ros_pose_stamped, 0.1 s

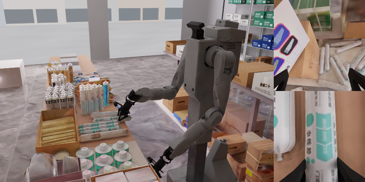R 716 -20 30, 55 -6 -83, -11 -99 0, 41. L 592 302 -298, 77 12 -62, 1 -99 -17, 89. Base. Camera 1144 1632 874, -31 -89 -34, -95 33 0
right_pose: {position: {x: 0.7155, y: -0.0203, z: 0.0299}, orientation: {x: 0.956, y: -0.054, z: 0.288, w: 0.016}}
right_gripper: {position: 0.0406}
left_pose: {position: {x: 0.5918, y: 0.3019, z: -0.2977}, orientation: {x: -0.901, y: 0.030, z: -0.426, w: 0.078}}
left_gripper: {position: 0.0894}
base: {forward: 0.0000, left: 0.0000, turn_left: 0.000}

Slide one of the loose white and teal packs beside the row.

right_pose: {position: {x: 0.7173, y: -0.0204, z: 0.0318}, orientation: {x: 0.956, y: -0.054, z: 0.288, w: 0.016}}
right_gripper: {position: 0.0369}
left_pose: {position: {x: 0.5919, y: 0.3019, z: -0.2976}, orientation: {x: -0.901, y: 0.029, z: -0.426, w: 0.078}}
base: {forward: -0.0002, left: -0.0003, turn_left: 0.000}
